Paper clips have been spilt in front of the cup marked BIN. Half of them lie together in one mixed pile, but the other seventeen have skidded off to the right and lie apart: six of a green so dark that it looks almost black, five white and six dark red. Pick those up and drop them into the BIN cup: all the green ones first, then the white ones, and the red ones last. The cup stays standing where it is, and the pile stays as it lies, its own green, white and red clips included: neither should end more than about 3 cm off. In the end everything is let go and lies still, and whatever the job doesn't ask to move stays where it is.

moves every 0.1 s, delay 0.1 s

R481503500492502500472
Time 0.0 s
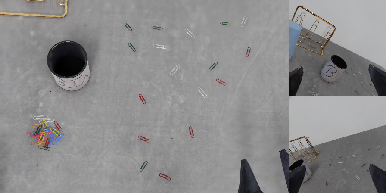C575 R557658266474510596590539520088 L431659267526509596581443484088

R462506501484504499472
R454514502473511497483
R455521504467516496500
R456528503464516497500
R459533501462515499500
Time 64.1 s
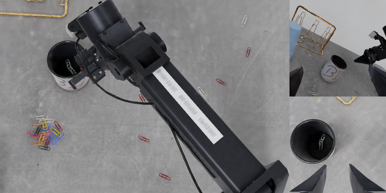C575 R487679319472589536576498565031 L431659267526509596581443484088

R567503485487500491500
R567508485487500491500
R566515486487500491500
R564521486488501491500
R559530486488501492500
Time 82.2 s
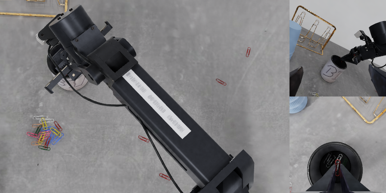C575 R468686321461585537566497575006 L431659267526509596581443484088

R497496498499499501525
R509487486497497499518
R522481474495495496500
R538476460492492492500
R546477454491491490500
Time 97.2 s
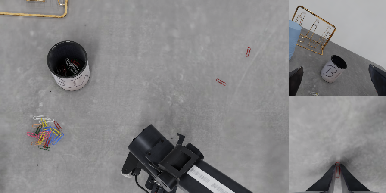C575 R520713260499600500539500592006 L431659267526509596581443484088

R503465501502502500495
R494444510502504504495
R485436517503505507495
R475443527503507510495
R468451534503507511495
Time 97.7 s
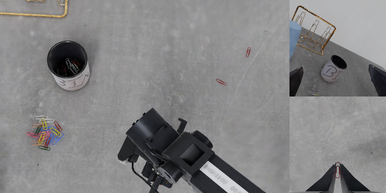C575 R515693267492599507543497590006 L431659267526509596581443484088

R461464541504508512495
R458471545505508512495
R455480548506508513495
R453485551506508513495
R452494553507508513495
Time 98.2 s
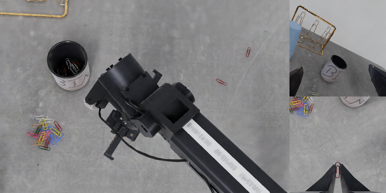C575 R494679290475595519554497584006 L431659267526509596581443484088

R451500553507508513495
R452510552507508512495
R454516551506507511495
R466516537505505508495
R479513524503504505495
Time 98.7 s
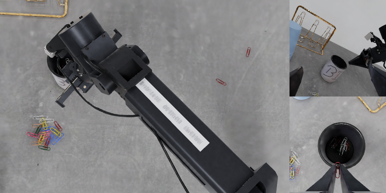C575 R472683314462587533563498578006 L431659267526509596581443484088

R488506515502502503495
R491504511
R496502505
hold
hold
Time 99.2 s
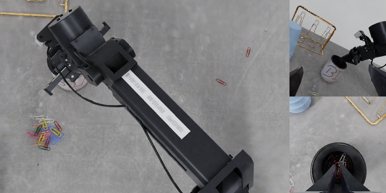C575 R467687320460584536564498577006 L431659267526509596581443484088

hold
hold
R501499500500501500525
R500497500500501500525
R518490499499500498519
R535483498497499497500
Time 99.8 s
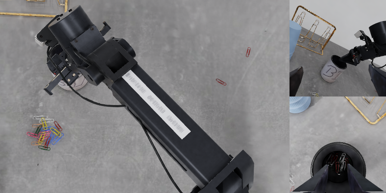C575 R468686320460585535565499576028 L431659267526509596581443484088

R557479499495497494500
R568478499494496493500
R573488494492494490500
R574495492491493489500
R573504491490492489500
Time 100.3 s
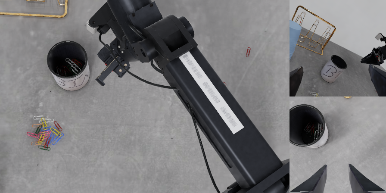C575 R496678320469591528563498577030 L431659267526509596581443484088

R573508491490492489500
R572515491490492488500
R571519491491492488500
R568528491492492488500
R566533493492492489500
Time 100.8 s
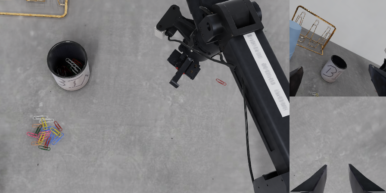C575 R531684318485598511556499583030 L431659267526509596581443484088

R557542495494493490500
R550549497495494491500
R531548498496495493500
R517543500498496496500
R504533500500497498500
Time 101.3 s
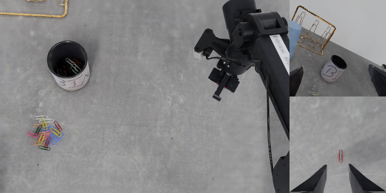C575 R555705316500600500550500586030 L431659267526509596581443484088

R500525500
R499517501
R498514500
R498509499
R499508499
